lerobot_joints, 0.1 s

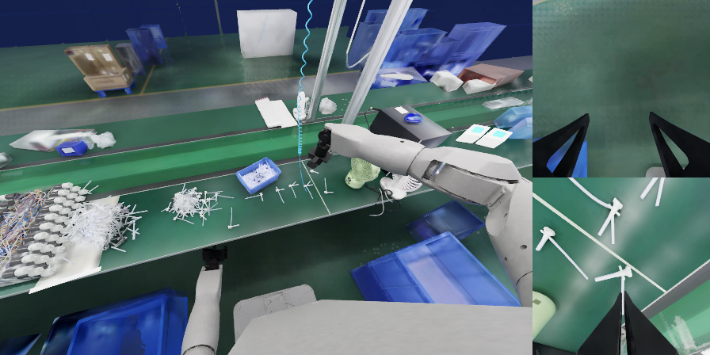R joints -66 -47 84 70 17 17 72, 671 -330 58, -1 1 -100, 76 65 0, 3. L joints -8 7 -2 -61 -3 13 -1, 461 294 -320, 64 8 -76, -7 -98 -17, 89. Torso joints -309. Base. Head -12 53. Camera 169 47 710, 59 -12 -80, -20 -98 0
{"right_j1.pos": -65.6, "right_j2.pos": -47.2, "right_j3.pos": 84.1, "right_j4.pos": 69.7, "right_j5.pos": 16.6, "right_j6.pos": 16.7, "right_j7.pos": 72.0, "right_grip.pos": 3, "left_j1.pos": -8.1, "left_j2.pos": 6.7, "left_j3.pos": -1.9, "left_j4.pos": -61.1, "left_j5.pos": -3.2, "left_j6.pos": 13.3, "left_j7.pos": -1.1, "left_grip.pos": 99, "t1.pos": -308.9, "forward.pos": 0.0, "left.pos": 0.0, "turn_left.pos": 0.0, "pan.pos": -11.8, "tilt.pos": 52.9}

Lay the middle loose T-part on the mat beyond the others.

{"right_j1.pos": -65.9, "right_j2.pos": -47.1, "right_j3.pos": 84.1, "right_j4.pos": 65.3, "right_j5.pos": 16.9, "right_j6.pos": 20.1, "right_j7.pos": 70.9, "right_grip.pos": 0, "left_j1.pos": -8.1, "left_j2.pos": 6.7, "left_j3.pos": -1.9, "left_j4.pos": -61.1, "left_j5.pos": -3.2, "left_j6.pos": 13.3, "left_j7.pos": -1.1, "left_grip.pos": 99, "t1.pos": -308.9, "forward.pos": 0.0, "left.pos": 0.0, "turn_left.pos": 0.0, "pan.pos": -11.8, "tilt.pos": 53.0}
